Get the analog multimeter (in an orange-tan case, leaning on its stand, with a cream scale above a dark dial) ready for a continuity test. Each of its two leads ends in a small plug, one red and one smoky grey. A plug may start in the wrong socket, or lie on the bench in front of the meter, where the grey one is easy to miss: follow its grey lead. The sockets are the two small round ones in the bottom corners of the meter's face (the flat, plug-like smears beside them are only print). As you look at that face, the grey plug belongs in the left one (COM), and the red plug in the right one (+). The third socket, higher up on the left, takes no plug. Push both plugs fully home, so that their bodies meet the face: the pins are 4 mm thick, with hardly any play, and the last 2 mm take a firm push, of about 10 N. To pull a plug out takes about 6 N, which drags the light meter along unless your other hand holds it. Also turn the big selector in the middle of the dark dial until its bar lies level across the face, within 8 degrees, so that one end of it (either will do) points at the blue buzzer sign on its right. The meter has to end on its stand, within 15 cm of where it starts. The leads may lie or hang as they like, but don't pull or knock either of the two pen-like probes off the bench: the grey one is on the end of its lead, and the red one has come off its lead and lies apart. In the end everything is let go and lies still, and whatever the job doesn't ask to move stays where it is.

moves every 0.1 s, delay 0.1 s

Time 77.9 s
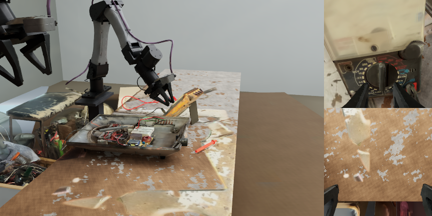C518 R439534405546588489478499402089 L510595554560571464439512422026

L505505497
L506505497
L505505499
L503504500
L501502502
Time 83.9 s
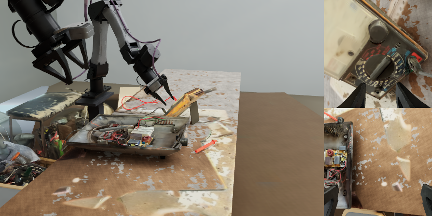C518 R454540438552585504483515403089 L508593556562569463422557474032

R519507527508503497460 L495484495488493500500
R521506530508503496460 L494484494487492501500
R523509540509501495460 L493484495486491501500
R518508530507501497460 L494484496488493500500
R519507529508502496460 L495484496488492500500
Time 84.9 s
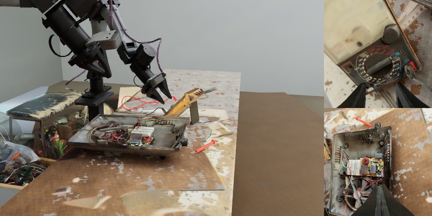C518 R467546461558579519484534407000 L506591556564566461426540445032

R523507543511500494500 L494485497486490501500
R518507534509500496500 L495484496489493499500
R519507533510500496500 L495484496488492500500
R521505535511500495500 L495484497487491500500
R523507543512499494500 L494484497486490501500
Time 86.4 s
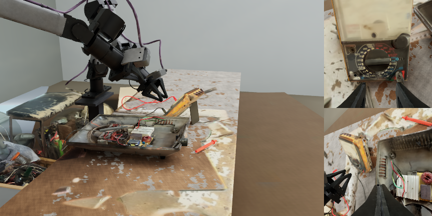C518 R486559499565564542491560421000 L503590557568562462449505414032

R523490539511499492500 L495485498488491500500
R527493546512499491500 L494485498486489501500
R519495537510499493500 L494486499489492499500
R519497536509499494500 L494486499489492500500
R521495537510499494500 L494487500488491500500
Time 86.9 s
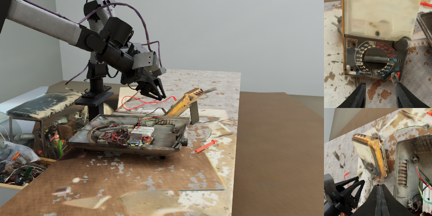C518 R492561510567557548494568427000 L501590557570561463459493409032

R527496544511499493500 L494486499487489501500
R519498536508499494500 L494487499489492500500
R518501535508499495500 L494488499489491500500
R519500536508500495500 L494488500489490500500
R524499541509500494500 L493489499488490501500
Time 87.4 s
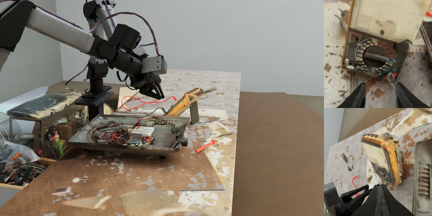C518 R500563522569550553498574433000 L500590557571560464470480407032

R518501534507499495500 L494489499490492500500
R515503528505500496500 L496491499491493499500
R514502522503501497500 L497492499492494499500
R516500521503501496500 L498493498493495499500
R513502519502501497500 L499494498494495499500
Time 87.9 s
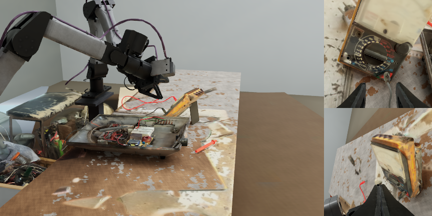C518 R506566532570545556500578437000 L499589556573559465480469407032

R509506517 L498496498495496499500
R507506514 L498497497497497498500
R506506513 L498498497497498498500
R506506512 L498498497498498498500
R506506512 L499498498498498498500
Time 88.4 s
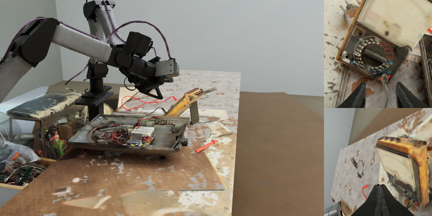C518 R509567536570543556501578438000 L500589556573558465485464408032

R505508511 L498498498
R503508509 L498498498
R501507507 L498496498
R500505506 L497496498
R500503506 L497496498
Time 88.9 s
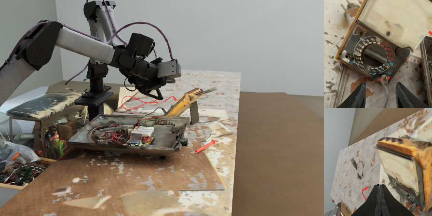C518 R510568537570544556501578438000 L500590556574558466487463408032

R500503506 L497496498
R500503506 L498497499
R500504505 L499498501
R500504503 L499499502
hold
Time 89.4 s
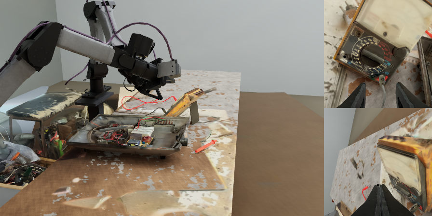C518 R510569539570544556501578437000 L499590555575557466486463408032

L499498500
R501497499 L500497499
R501498500 L500497499
L500497499
L500497500
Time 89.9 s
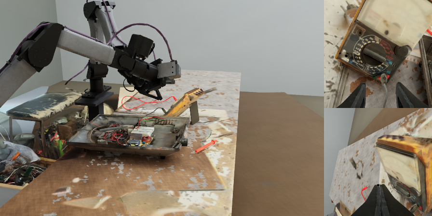C518 R510569539571544556501578437000 L499590556575557466486464408032

L500497499
hold
hold
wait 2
L505507496497497502493
L511513492495495503493
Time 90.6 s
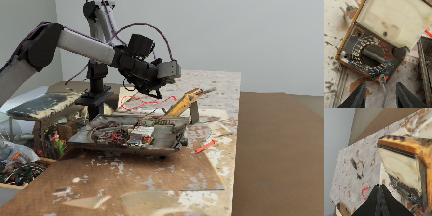C518 R510569539571543556501578437000 L499589555575556466485464408031

L513520489495494504500
L514522487495494503500
L512517488495495502500
L510509491495496500500
L509507492496497500500
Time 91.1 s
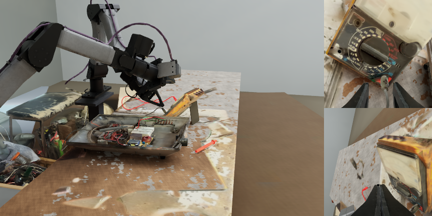C518 R510569539571543556501578437000 L501597552574559467491461408026

L507507493497497499500
L506509493498498500500
L505510493
L505510493
L505510492
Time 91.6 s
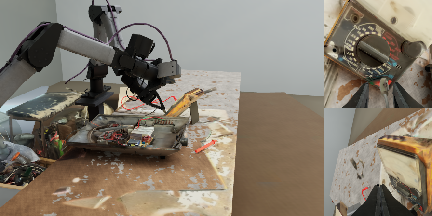C518 R510569539571544556501578437000 L502599551574558467491459409026

L504510493
L504507494
L504504495
L504503496
L504503497
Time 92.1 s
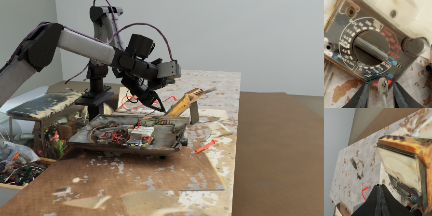C518 R510569539571544556501578437000 L502600550575558467491459409026

L503504497
L503504498
L501503499
hold
hold
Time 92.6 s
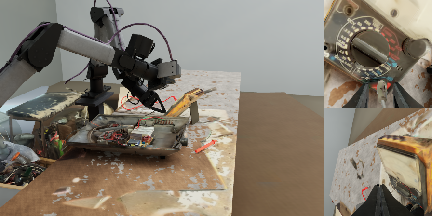C518 R510569539571544556501578437000 L503602549575558467493458409026

hold
R505504505 L500500500500500500475
R510509510 L500500500500500500475
R515517514 L500500500500500500491
R513523513 L500501501500500500492
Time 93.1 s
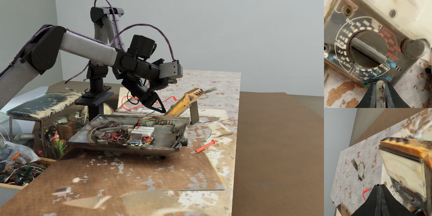C518 R514570542571542556502579438000 L503601549575557467492458410009

R508521509 L500501502500499500492
R504519506 L500501501500500500492
R503513505
R503509505
R501506503
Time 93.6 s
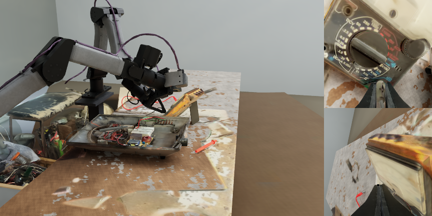C518 R517579544571544556501578438000 L503601549575557467493458410009

R500506502
R500505502
R500506502
R500508502
R500509501
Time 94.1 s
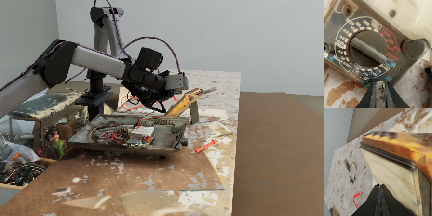C518 R517581544570544555500578437000 L503601549575557467492458410009

R500508501
R499507501
R498508500
R498509500
R498509500
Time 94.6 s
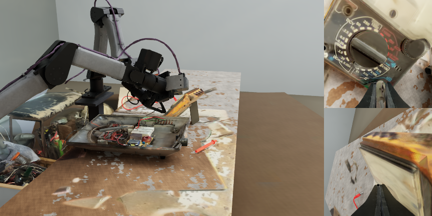C518 R518582545571543556502578438000 L503601549575557467492457410009

R498508500
R498508500
R498508500
R498506500
R499502500
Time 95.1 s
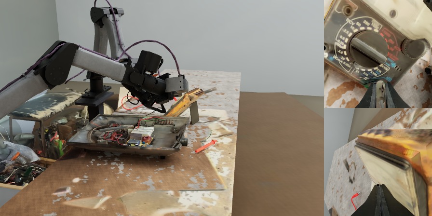C518 R517584544571544556501578437000 L503601549575557467492457410009

hold
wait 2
R501502502
R501505503
R501506503
R502507502
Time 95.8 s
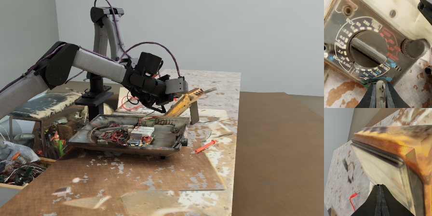C518 R517585545571543556501578438000 L503601549575557467492457410009

R502509501
R502509500
R502511499
R502513498
R502513497
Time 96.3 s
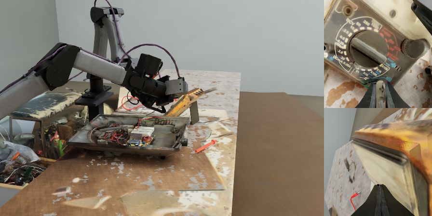C518 R517585546571541557503579439000 L503601549575557467492457410009

R502512497
R501512497
R501512496498500502500
R501512496498500502500
R501512496498500502500
R501512497498500502500
R500512497498500502500
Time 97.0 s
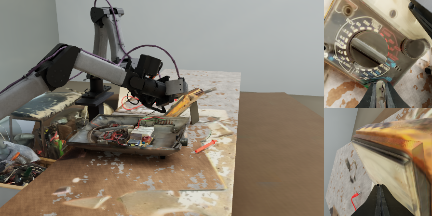C518 R517585546571541557504579439000 L503601549575557467492457410009

R499511498497500502500
R499511497497500502500
R499511498497500502500
R499510498497500502500
R499510498498500503500
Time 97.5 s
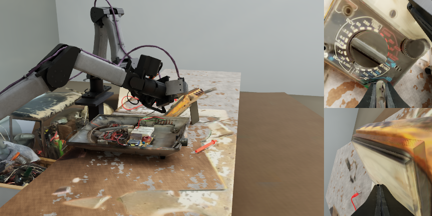C518 R517585547571540558504579439000 L503601549575557467492457410009

R499510498498501503500
R499509497498501503500
R499509497498501502500
R499509497
R499508497
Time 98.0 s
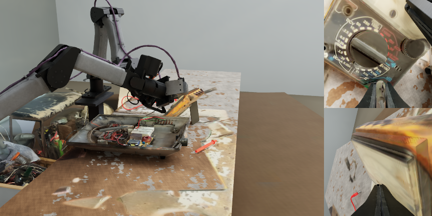C518 R517586547571541558504579439000 L503601549575557467492457410009

R499509497
R499508497
R499508497
R499508497
R499507498
R499507497
R499507498
R499507498
R499507498
R499507498
R499506498
R499506498
R499507498
R499506498
R499510498
R499514498
R499514498
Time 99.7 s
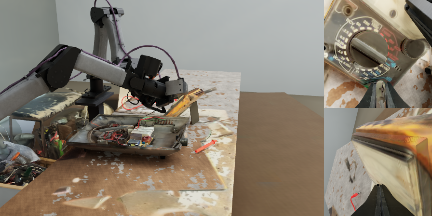C518 R517586547571540557504579439000 L503601549575557467492457410009

R499514497
R499514497499500503500 L499499501
R499514497498500503500 L498498502
R499514497498500503500 L496496503
R499513497498500503500 L495494504
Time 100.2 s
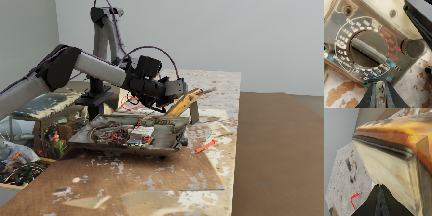C518 R517586547572539557505579439000 L503601549575557467492457410009

R499513497498500503500 L493492506
R499513497498500503500 L491489507
R499513497498500503500 L490488507
R500513496498500503500 L490488506
R500513496498500503500 L490488506
R500510496498500503500 L490488506
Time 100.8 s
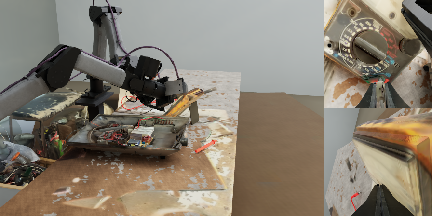C518 R517586547572539558505579439000 L500599551574558466492458410009

R500508496498500503500 L493487505
R500508496498500503500 L498486502499498498492
R500508496498500503500 L502483498497498497492
R500508496498500503500 L503483497496497496492
R500508496498500503500 L504482496496497496492
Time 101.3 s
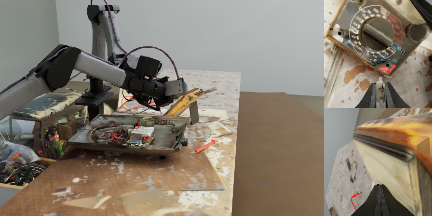C518 R517586547572539558505579439000 L497601553572562468492462408009

R500508496498500503500 L505481496495497495492
R500508496498500503500 L506481496495498495492
R500508496498500503500 L506482496495498495492
R500508496498500503500 L505487496496499497492
R500508496498500503500 L504492496497499498492
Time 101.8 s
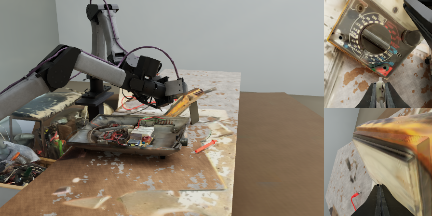C518 R517586547572539558505579439000 L498597553574559468493460409009

R500508496498500503500 L503495496
R500508496498500503500 L503495497
R500508496498500503500 L502496497
R500508496498500503500 L502497497
R500508496498500503500 L501498498
